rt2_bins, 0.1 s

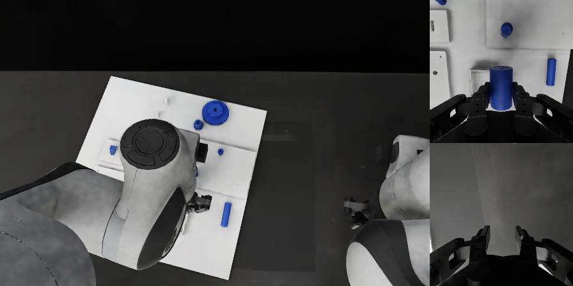R 357 -265 158, 0 0 -100, -24 -97 0, 36. L 414 66 73, 1 -1 -100, -24 -97 1, 30. Camera 236 -2 822, 38 -1 -93, -1 -100 0

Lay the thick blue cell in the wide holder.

0 128 128 128 128 128 128 147 128 131 124 128 128 127 255
